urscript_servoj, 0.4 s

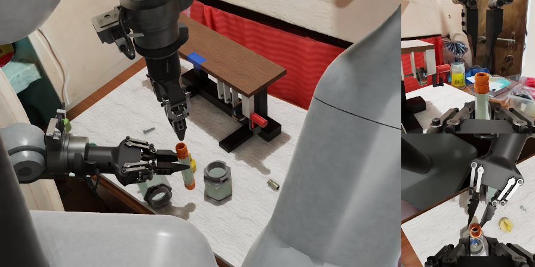R joints 87 73 -105 103 63 -23 -68, 382 -42 231, 0 -1 -100, 87 50 0, 21. L joints 154 29 -95 -115 -68 -11 20, 381 -40 152, 15 -97 -21, -99 -15 1, 20. Camera -123 -199 736, 69 16 -70, 12 -99 -12
servoj([1.5190, 1.2723, -1.8269, 1.8014, 1.0945, -0.3940, -1.1801]) # right
rq_move(194) # right
servoj([2.6810, 0.5096, -1.6627, -2.0154, -1.1899, -0.1884, 0.3494]) # left
rq_move(198) # left

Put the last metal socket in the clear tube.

servoj([1.5012, 1.2551, -1.9769, 1.8000, 1.2622, -0.5235, -1.0221]) # right
rq_move(191) # right
rq_move(235) # left
